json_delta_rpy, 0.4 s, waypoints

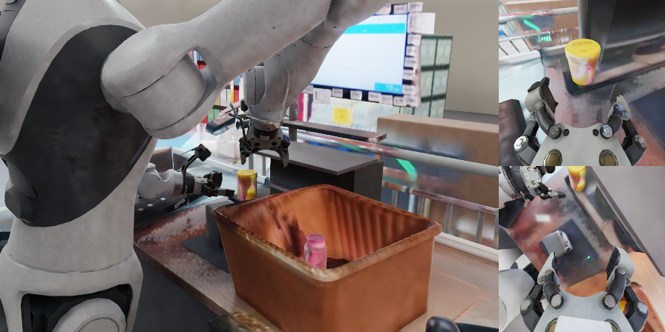R 396 -49 215, 39 47 -79, 78 -62 2, 94. L 492 196 67, 90 -39 -19, -39 -92 0, 103. Camera -317 -750 483, 66 70 -27, 72 -69 -1

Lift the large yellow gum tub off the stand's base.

{"right": {"position": {"x": 3.5, "y": 120.0, "z": 5.8}, "rotation": {"roll": -0.7, "pitch": 1.5, "yaw": 6.7}, "grip": 0.79}, "left": {"position": {"x": 4.5, "y": -1.8, "z": -1.1}}}
